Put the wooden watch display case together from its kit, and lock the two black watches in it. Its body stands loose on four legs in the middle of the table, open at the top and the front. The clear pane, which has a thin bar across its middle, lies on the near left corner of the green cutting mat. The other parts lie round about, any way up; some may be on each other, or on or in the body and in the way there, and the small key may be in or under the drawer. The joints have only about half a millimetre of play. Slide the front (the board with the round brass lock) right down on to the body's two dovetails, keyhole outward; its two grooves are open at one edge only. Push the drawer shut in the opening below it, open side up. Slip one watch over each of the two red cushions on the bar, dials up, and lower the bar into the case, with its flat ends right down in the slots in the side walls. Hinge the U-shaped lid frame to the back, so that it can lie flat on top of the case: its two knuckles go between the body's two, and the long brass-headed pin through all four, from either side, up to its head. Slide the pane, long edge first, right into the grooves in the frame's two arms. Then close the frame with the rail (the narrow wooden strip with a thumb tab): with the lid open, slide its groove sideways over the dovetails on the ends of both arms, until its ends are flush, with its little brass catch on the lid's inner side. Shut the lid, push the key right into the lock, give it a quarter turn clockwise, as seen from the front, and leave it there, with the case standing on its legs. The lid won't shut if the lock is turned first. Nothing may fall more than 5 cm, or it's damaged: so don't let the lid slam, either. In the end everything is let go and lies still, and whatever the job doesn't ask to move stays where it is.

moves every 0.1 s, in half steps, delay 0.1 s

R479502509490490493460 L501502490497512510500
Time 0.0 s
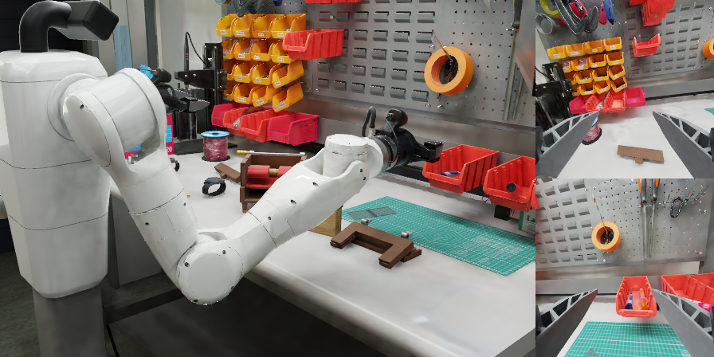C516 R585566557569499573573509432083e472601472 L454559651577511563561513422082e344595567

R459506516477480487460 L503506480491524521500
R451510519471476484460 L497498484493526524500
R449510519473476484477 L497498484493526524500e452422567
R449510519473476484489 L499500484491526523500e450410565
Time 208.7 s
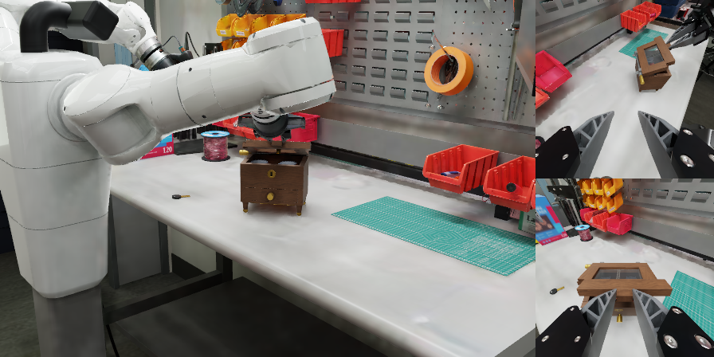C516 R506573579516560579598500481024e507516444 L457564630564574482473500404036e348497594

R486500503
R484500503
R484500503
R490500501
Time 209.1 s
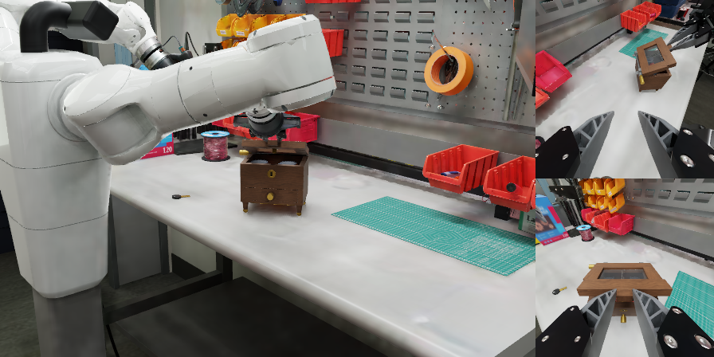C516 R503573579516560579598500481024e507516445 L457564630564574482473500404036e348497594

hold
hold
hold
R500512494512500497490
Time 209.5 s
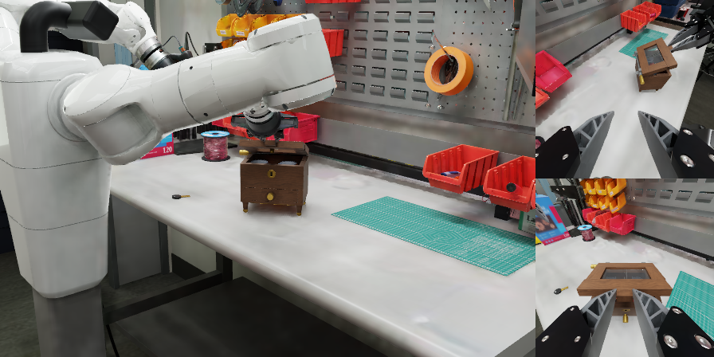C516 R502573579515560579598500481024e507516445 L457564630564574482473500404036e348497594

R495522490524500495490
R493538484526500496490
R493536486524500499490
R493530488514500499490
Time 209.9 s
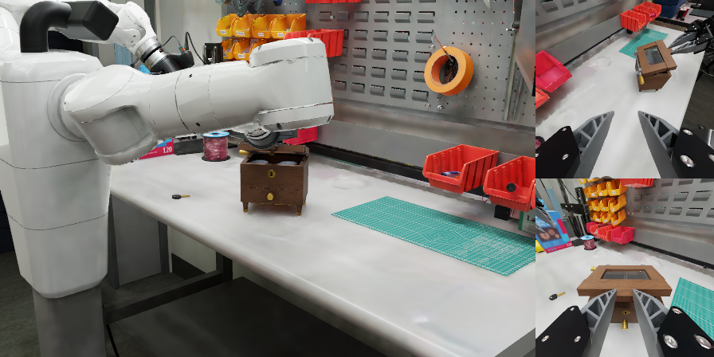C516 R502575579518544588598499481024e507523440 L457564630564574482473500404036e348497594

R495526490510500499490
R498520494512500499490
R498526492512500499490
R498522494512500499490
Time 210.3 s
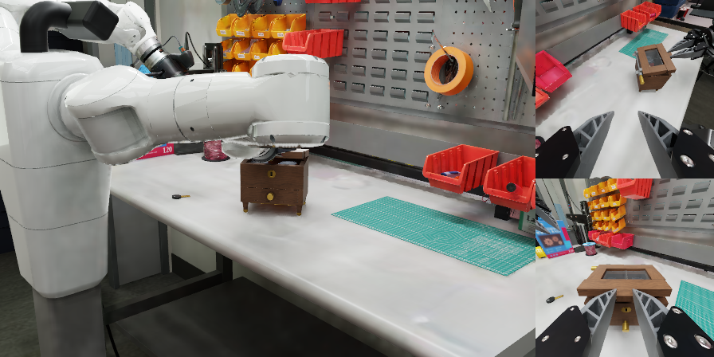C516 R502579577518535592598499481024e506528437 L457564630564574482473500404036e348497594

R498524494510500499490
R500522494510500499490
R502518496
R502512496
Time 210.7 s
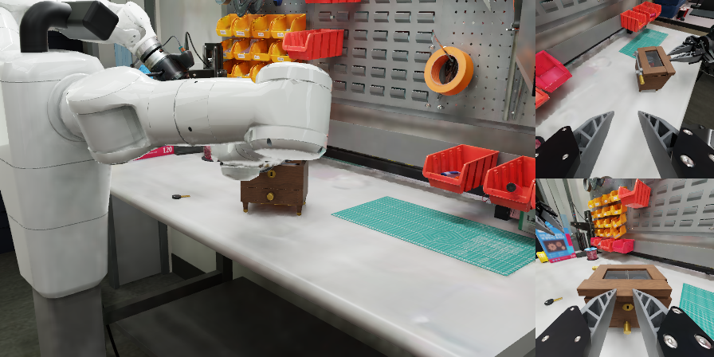C516 R501582577518527595598500481024e507531436 L457564630564574482473500404036e348497594

R502504498
R502504498
R502504498
R502504498
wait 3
R504500500
R508500500
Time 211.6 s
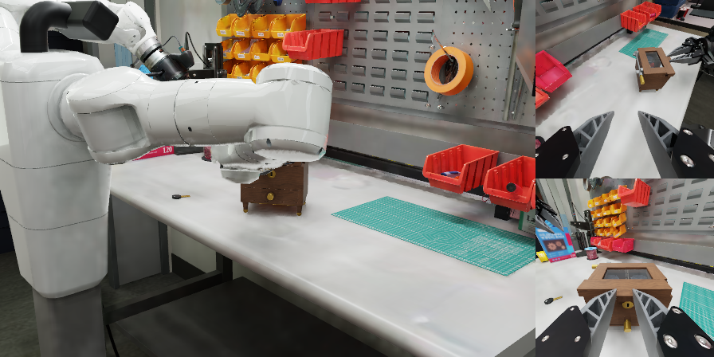C516 R501582577518527595598500481024e507531436 L457564630564574482473500404036e348497594

R510500497
R510500497
R508500500
R506500500
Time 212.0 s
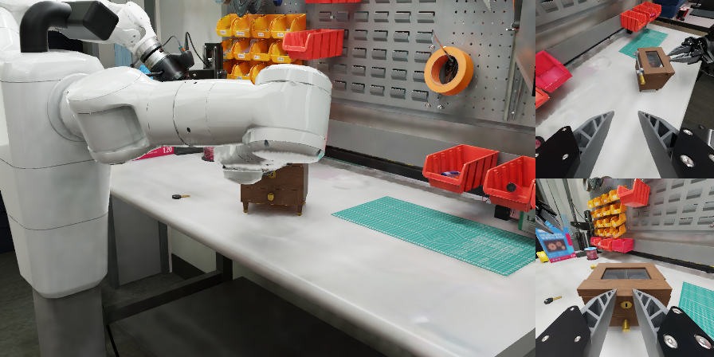C516 R502582576518527595598500481024e506531435 L457564630564574482473500404036e348497594

R506500500
R504500500
R504500500
hold
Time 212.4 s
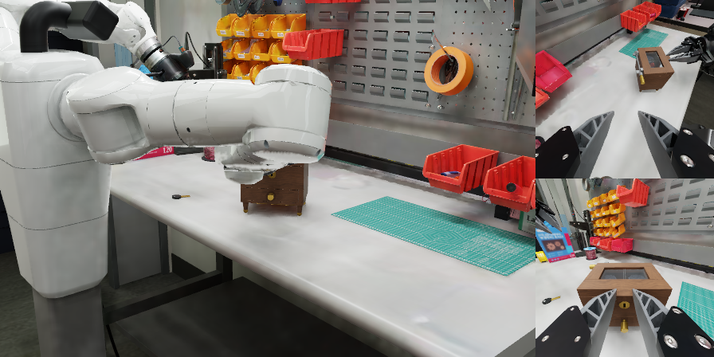C516 R503583576518527595598500481024e506531435 L457564630564574482473500404036e348497594

hold
R500500500500500500514
R500500500500500500510
R500500500500500500507
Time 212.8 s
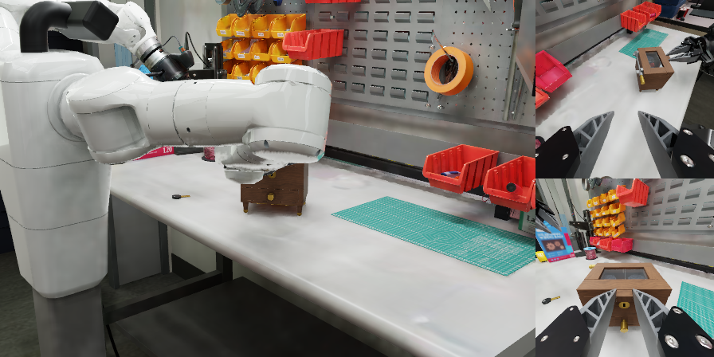C516 R503583576518527595598500481029e506531435 L457564630564574482473500404036e348497594

hold
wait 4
R495494482
R492490466
R492488464
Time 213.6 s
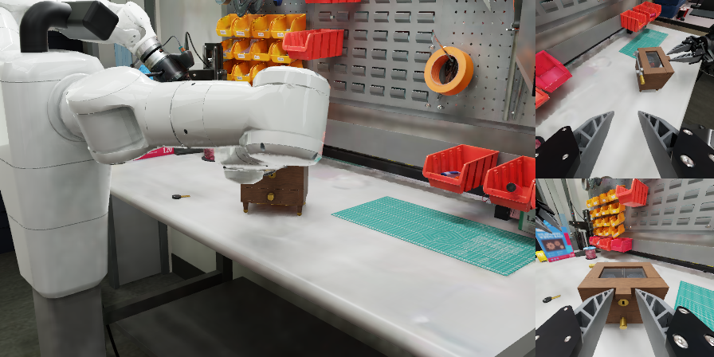C516 R502582573519527594598500481033e504532432 L457564630564574482473500404036e348497594

R495492480
R495494484
R493494484
R495494484
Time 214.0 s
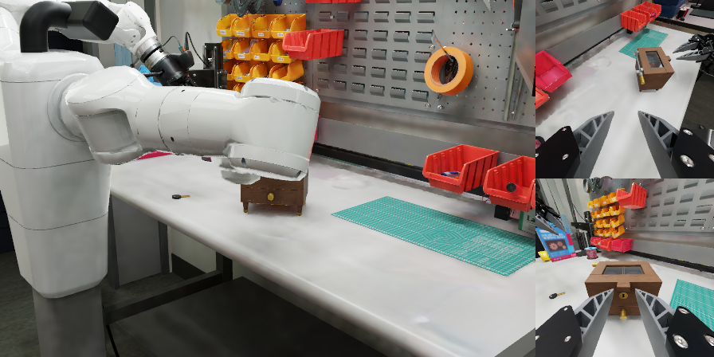C516 R502581569519527594598500480033e500535425 L457564630564574482473500404036e348497594

R495494486
R497494486
R495494486
R495494486
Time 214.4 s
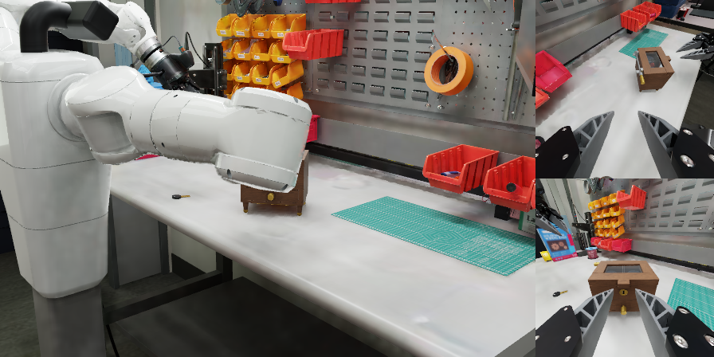C516 R501580566519527594598500481033e497537421 L457564630564574482473500404036e348497594

R495496490
R498498496
hold
hold
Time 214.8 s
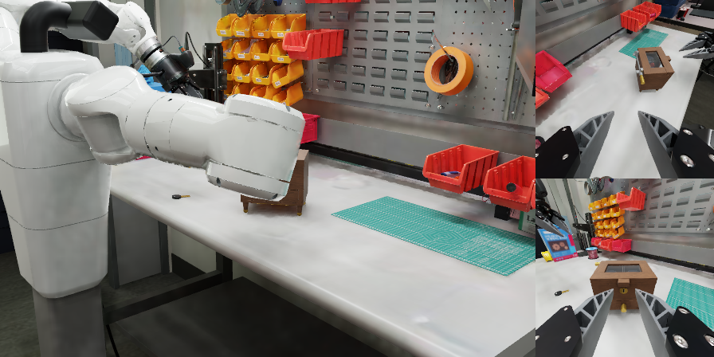C516 R501579564519527594598500480033e494539417 L457564630564574482473500404036e348497594

hold
R521490483490494499500 L493520490498490508487
R542480463480490501500 L487540481497480516487
R558464465486496499500 L486540475497482516492
R556464467486494499500 L484538475499482516500
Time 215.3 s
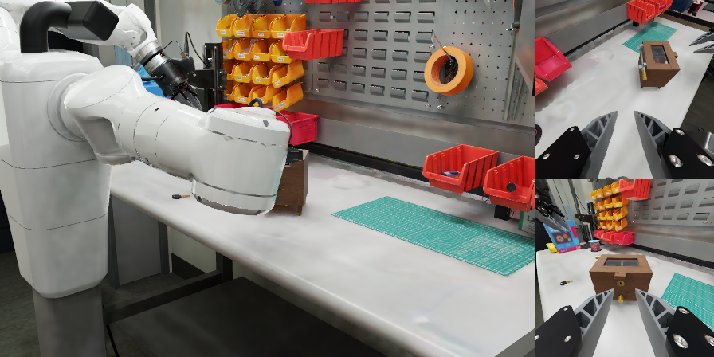C516 R504579560513537592599499486033e490541414 L456568628561578487482497402024e347497593

R556470461480492501500 L483544477499478518500
R558466467484496499500 L484540475499482516500
R554466467484494499500 L485540477499482516500
R554470461478490499500 L484544475499478518500
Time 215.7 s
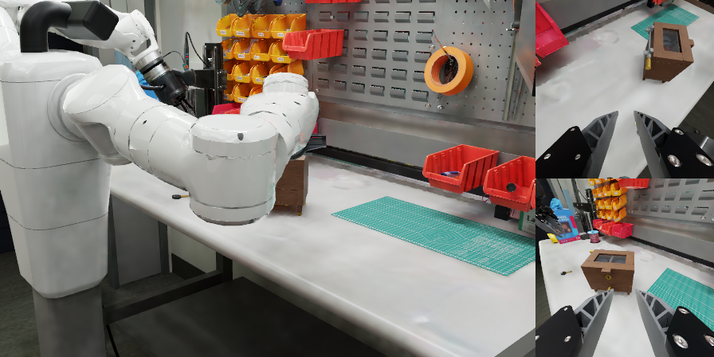C516 R514574551505551586600499494033e489542413 L452577624552586496500495400023e346495592

R554470467484494499500 L487540477499482516500
R552470467484494499500 L486540475499484518500
R554472459478492499500 L482546475499480520500e539464486
R552468467482494499500 L484542475499484516500e543460481
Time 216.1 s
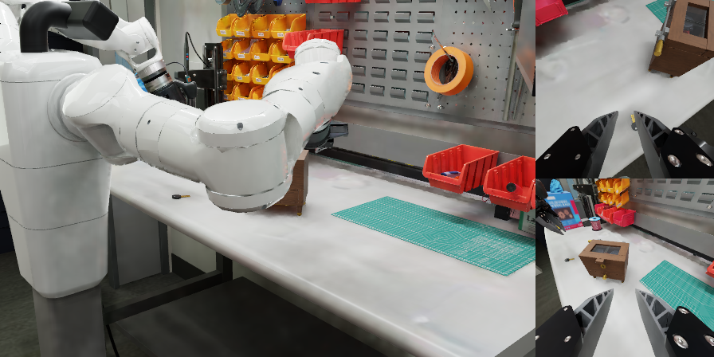C516 R522570544501562578600499500033e492538416 L450584620542591501514495401023e349492591

R550472469484494501500 L481542481499482516500
R546478467484492501500 L481540483499482516500
R542476471486494501500 L485536483499486516500
R531480480488496501500 L491526486499490512500e545474485
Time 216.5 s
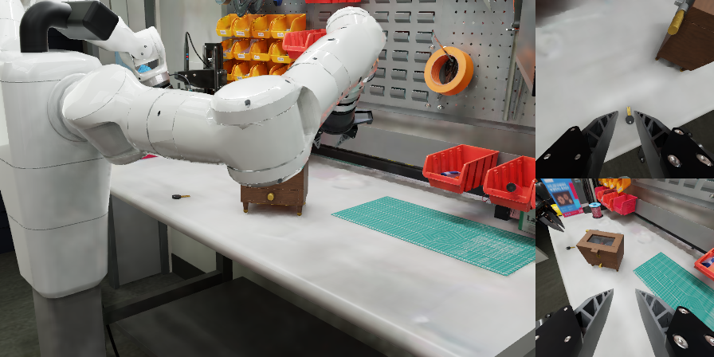C516 R531566537495572569600500507033e497532420 L447592616532595505527496404023e358486588

R519488491 L491524488501490510500e543474483
R508494498 L487524491501488510500
L489522491498490508500
L494518492498494506500
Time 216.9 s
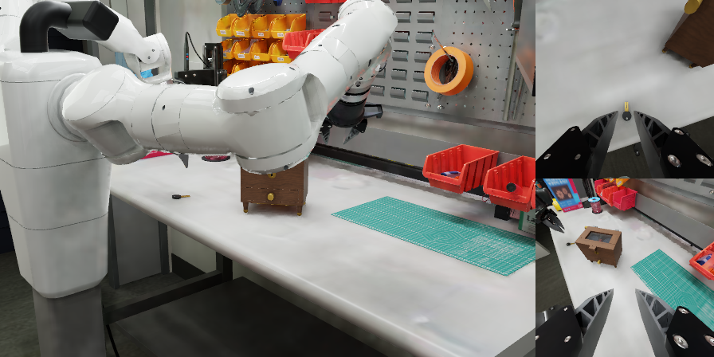C516 R534564535495574566600500508033e498530423 L446597614525597507535498406023e365482585

L494516494500494506500
L494514494500494506500e529488488
L494514492500494506500e529488488
L492514494500494506500
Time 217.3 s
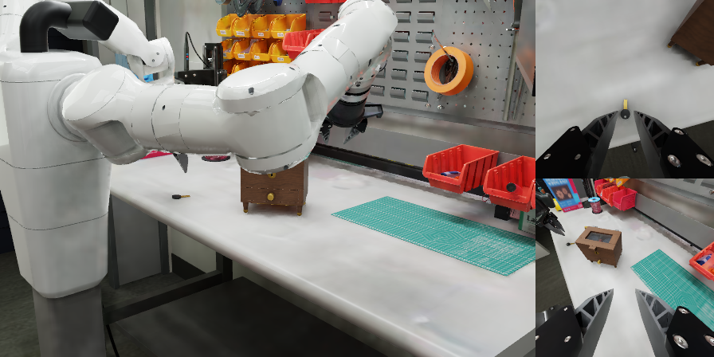C516 R534564535495574566600500508033e498530423 L445599613521597508540499408023e370480584

L494510496
L498504500
hold
hold
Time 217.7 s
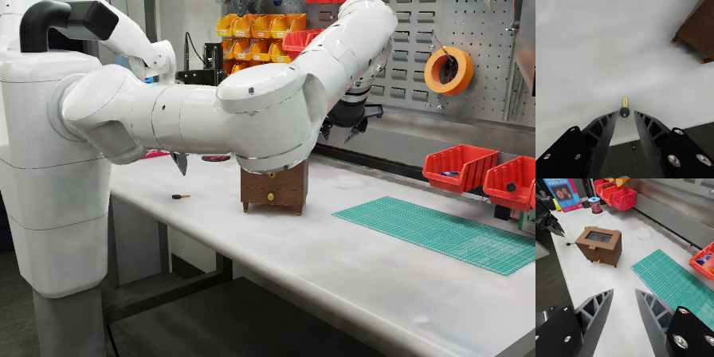C516 R534564535495575566600500508033e498530423 L444601612519598508541500409023e373480584

hold
L504524504
L506542506500504500500
L502536504
L504528502
L506526504
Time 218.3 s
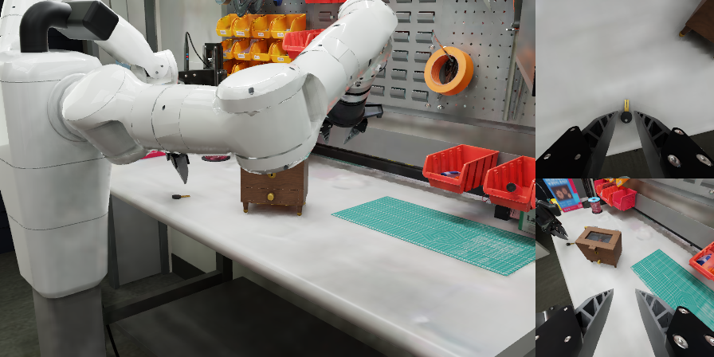C516 R534564535495575566600500508033e498530423 L445607613518598508540500408023e375482586

L504526502
L504520502500502500500
L502512502
L502510500
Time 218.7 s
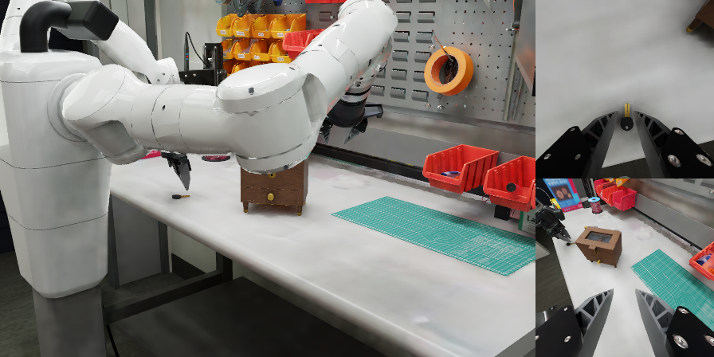C516 R534564535495575566600500508033e498530423 L445611614519598508539500408023e378484589

L504512500
L504516500
L504516502
L502510502
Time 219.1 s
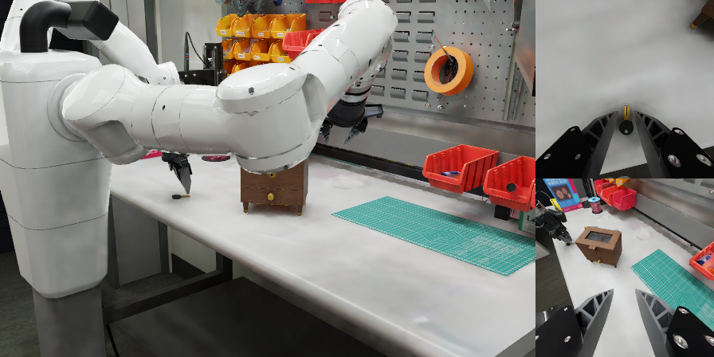C516 R534564535495575566600500508033e498530423 L446614614519598508539500408023e379485590

L502504500
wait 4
L500502500
L500504500
L500506500
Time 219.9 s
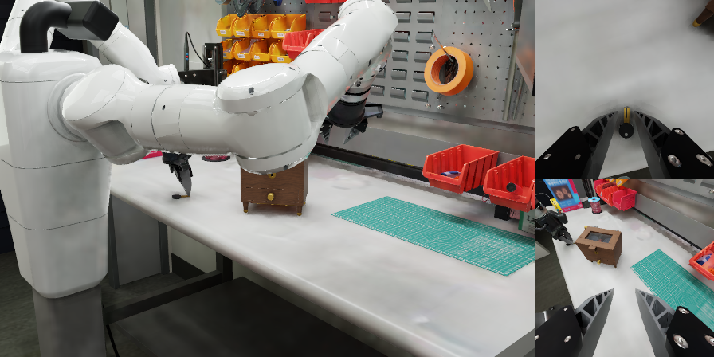C516 R534564535495575566600500508033e498530423 L446615614519598508539500408023e380486590

L500506500
L500506502
L500506502
L500506500
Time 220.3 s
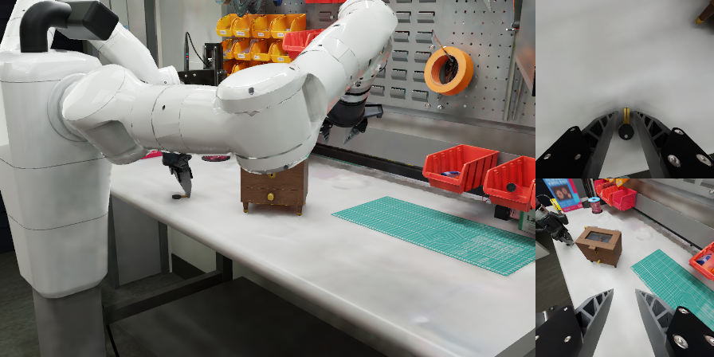C516 R534564535495575566600500508033e498530423 L446617614519598508539500408023e380487591

L500506500
L500500500
L500500500
hold
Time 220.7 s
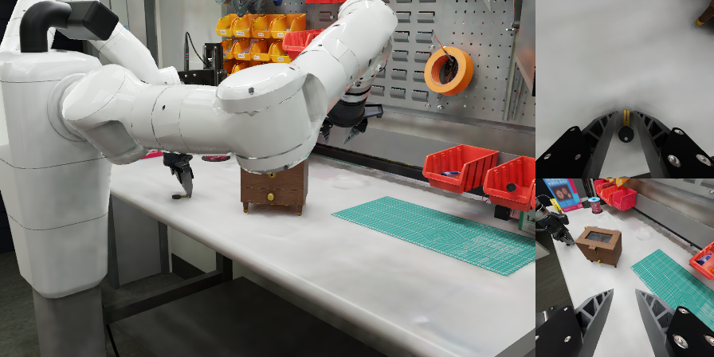C516 R534564535495575566600500508033e498530423 L447617614519598508539500408023e381487591

hold
hold
L498502498500500500477
L498500498500500500477
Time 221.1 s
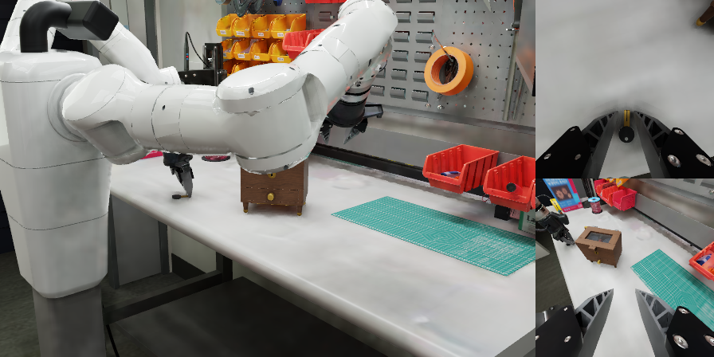C516 R534564535495575566600500508033e498530423 L447617614519598508539500408017e381487591

L498500500500500500490
L500500500500500500493
L500500500500500500493
L500500500500500500493
L500484500
L500466500
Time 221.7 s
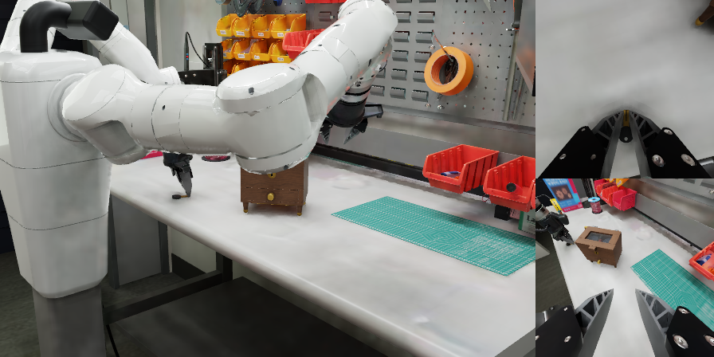C516 R534564535495575566600500508033e498530423 L447616614519598508539500408008e380486590

L502456502
L502456502
L502474502
L502490502
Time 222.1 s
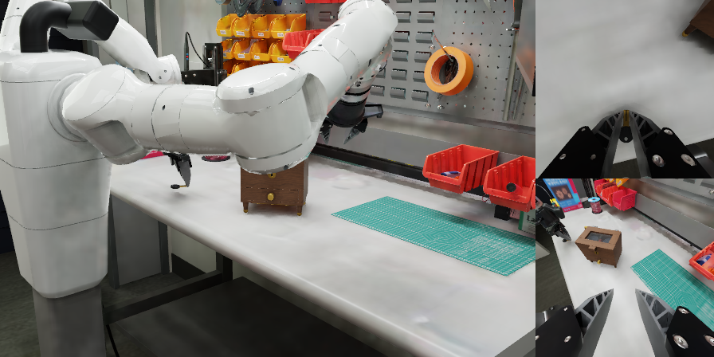C516 R534564535495575566600500508033e498530423 L447609614519598508539500408008e377484588

hold
hold
R485492523507506514506 L514478501491492486493
R471484544514512525506 L528460500484486473493
R465484550514514529500 L533450508482484469493
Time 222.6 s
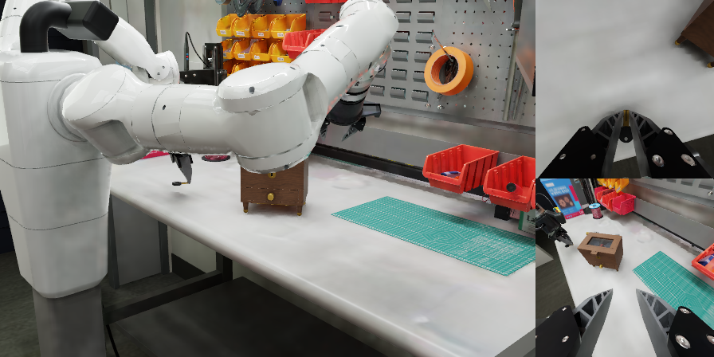C516 R532561539491570571600509503038e499529423 L449605614527596503543491410008e372484588

R463484550514512529500 L534448506482484469493
R463484552516512529500 L533448508482482469493
R465486552516512529500 L535448508482484467493
R465486550514512529500 L533448508482484467493
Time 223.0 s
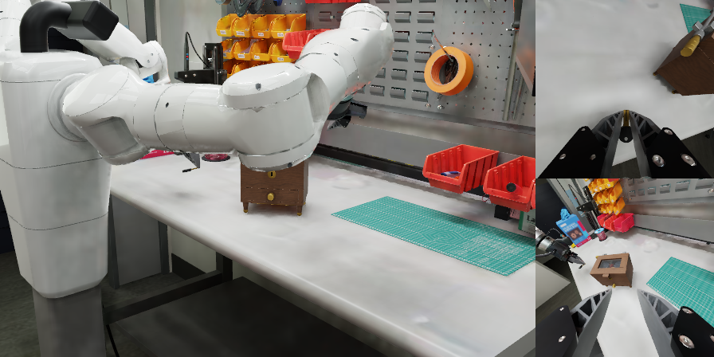C516 R524557550484558580595531496038e500529425 L456595614548588495548469418008e359488590

R463486550514514529500 L532448506482482469493
R463484552514514529500 L532448506482482469493
R461486550514512529500 L532450504482484469493e447542511
R463488550514512529500 L532450506482484469493e449546511
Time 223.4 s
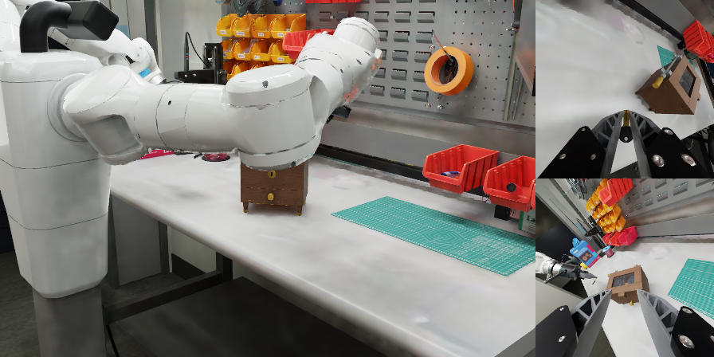C516 R517552561482545588585552491038e501530426 L462585615567574491548447430008e349494592

R461488550514512531500 L534448504482484467493
R461488550514512531500 L532448504482484467493
R461490550514512529500 L530452502480484469493
R461490550514512529500 L530450502480484469493
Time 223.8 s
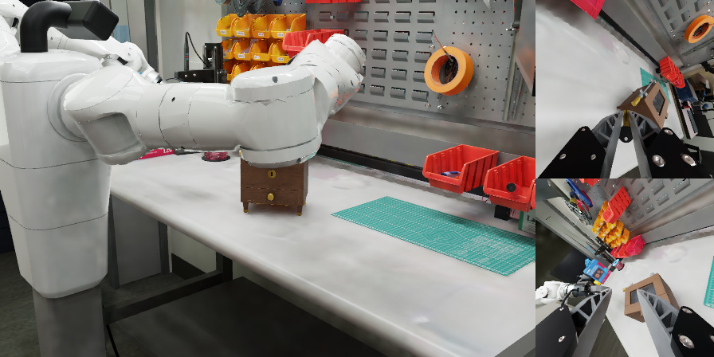C516 R511548570482532593573568491038e502530427 L468575616581557491542431442008e341502593

R459490551514512531500 L530450504482486469493
R459490551514512531500 L530450504482486469493
R459490551514512531500 L530450504482484469493e475558510
R459490551514512529500 L530452500482484469493e479562511
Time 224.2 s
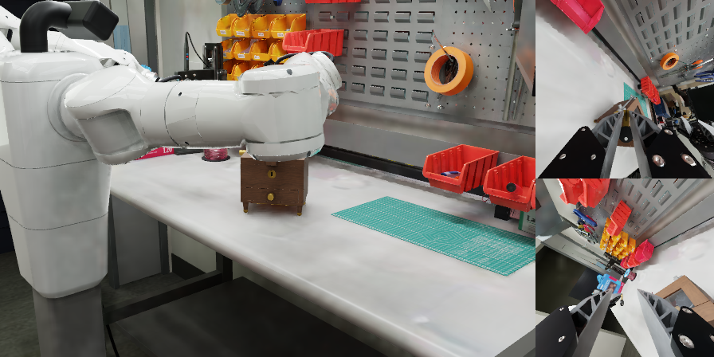C516 R504544581486516598555583494038e504529431 L475565617593537494531415456008e337509595

R457490551514512529500e520510537 L532450500480484469493
R457490551514510531500e523516545 L532450500480486469493
R457488551514510533500 L530450500482486469493
R457488551514512531500 L530454500482486471493e511526515
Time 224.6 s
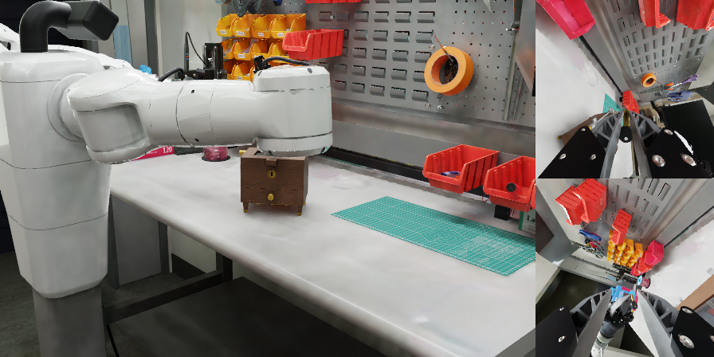C516 R498540592494503600535594499038e508530439 L481554618599514502514405472008e335518597

R457486549514512529500 L528458498482486473493e517522517
R470494530507506518500 L518474499487492483493
R485502511502500506500e505528512 L518478497489494485493
Re502532498 L520468503489490481493
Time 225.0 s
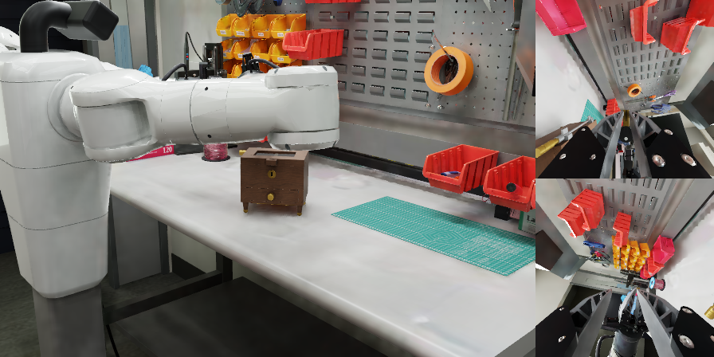C516 R491537600500495600520598505038e511531449 L486547618599498510499401483008e338521600

R502504500 L520474497489490483493e513534515
L512486497493496490493
L508488500493496490493
L508484504495494490493
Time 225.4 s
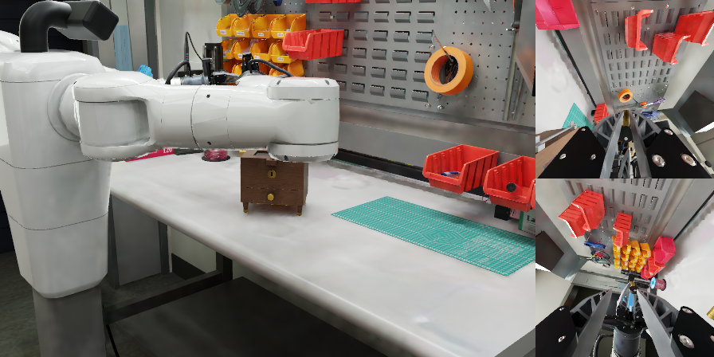C516 R491537600501494600519598506038e511535449 L489542618598488516490401489008e340525602

Re500520496 L510484499493496490493
Re500524496 L508484500493496490493
L508486504496496492493
L508488502496496492493
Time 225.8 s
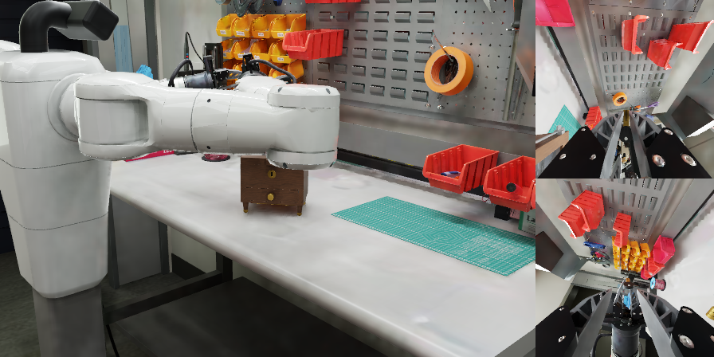C516 R491538600501494600519598505038e511537449 L491539618597483519484402492008e342530603

L508486504496494492493
L504492500496498494493
L502496498
hold
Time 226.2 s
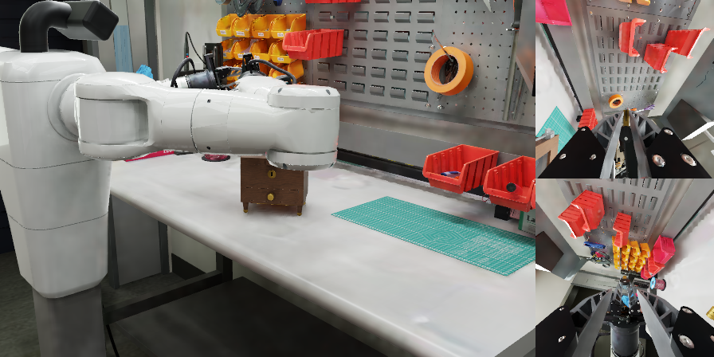C516 R491538600501494600519598505038e511537449 L492537618595479522480402495008e343534604

hold
hold
hold
R499500520
R496498538502502498500
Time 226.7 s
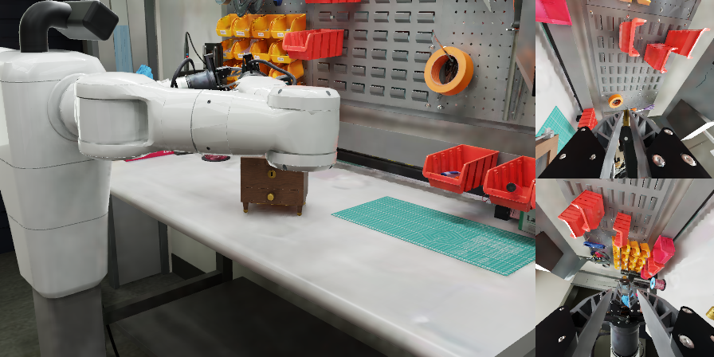C516 R491538600501494600519598505038e511538450 L492537619595479522480402495008e343534604

R496498540502504498500
R496500532e504522536
R500500526e502526528
R501498522
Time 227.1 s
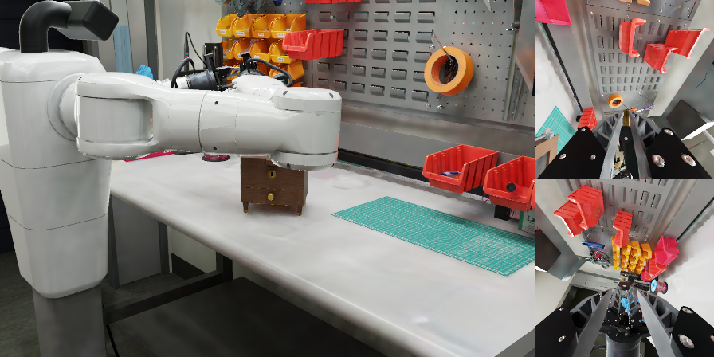C516 R490537607502494600521598506038e513540457 L492537619595479522480402495008e343534604

R499500516
R499500514
R501498516
R501498516e499520518
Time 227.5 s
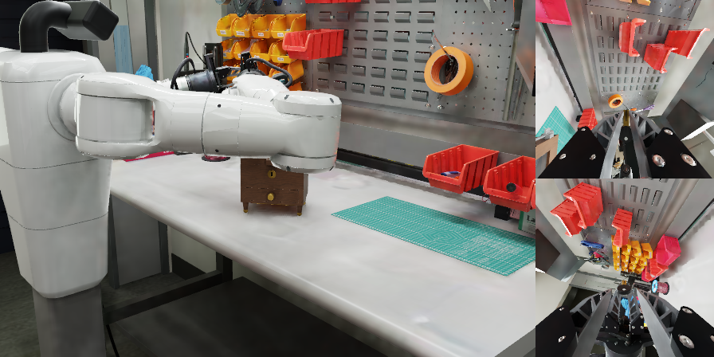C516 R490537611502494600520598506038e513542460 L492537619595479522480402495008e343534604

R501498516e499524516
R500500508
hold
hold
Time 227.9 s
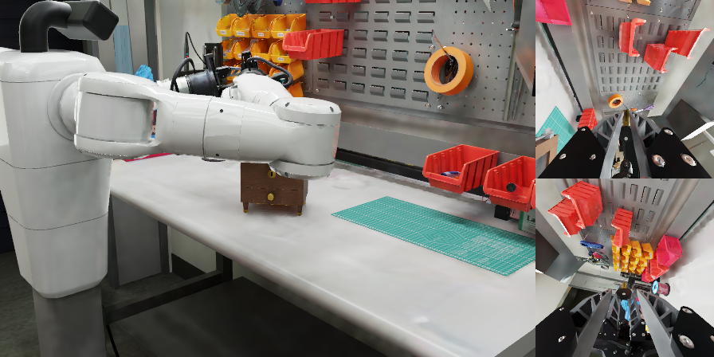C516 R491537613502494600520598506038e513544463 L492537619595479522480402495008e343534604

hold
R498500502502502500461
R498500500502502500461
R496500500500500500476
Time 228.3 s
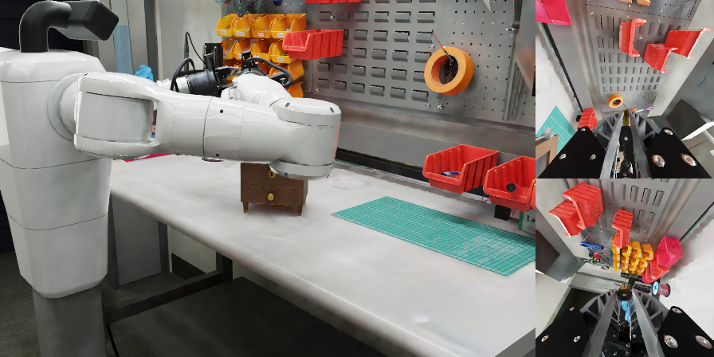C516 R491537613503493600521598506023e513544463 L492537619595479522480402495008e343534604

R498500500500500500478
R498500500500498500478
R498500500500500500478
hold
